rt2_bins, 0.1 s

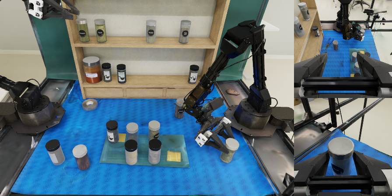R -189 -296 78, -77 -59 -25, -61 79 -1, 41. L -2 227 464, -1 -94 -35, -100 1 1, 53. Camera -621 5 603, 81 -1 -59, 0 -100 2

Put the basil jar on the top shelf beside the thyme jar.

0 129 136 137 128 126 116 131 128 128 128 128 128 128 34
